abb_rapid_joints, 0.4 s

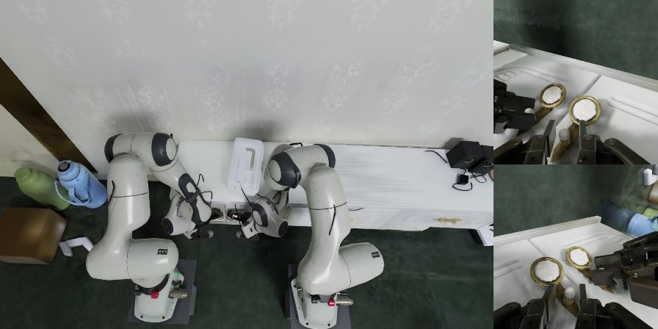R joints 17 58 14 -130 158 128 42, 347 48 171, 39 67 -63, -15 72 67, 30. L joints 6 55 -14 -140 -153 133 -30, 345 117 166, 45 -50 -74, 2 84 -55, 30. Camera -177 -12 1565, 51 0 -86, 4 -100 3
T_ROB_R: MoveAbsJ [17.5,57.8,14.2,-129.9,158.0,128.5,42.4], vmax, fine, tool0;
T_ROB_R: g_MoveTo 30.0;
T_ROB_L: MoveAbsJ [6.5,55.4,-13.9,-139.7,-153.1,132.5,-29.7], vmax, fine, tool0;
T_ROB_L: g_MoveTo 30.4;

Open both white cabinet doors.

T_ROB_R: MoveAbsJ [15.5,55.2,12.6,-136.8,138.8,130.4,39.0], vmax, fine, tool0;
T_ROB_R: g_MoveTo 0.2;
T_ROB_L: MoveAbsJ [6.5,54.2,-8.3,-143.4,-127.9,135.1,-28.1], vmax, fine, tool0;
T_ROB_L: g_MoveTo 0.2;
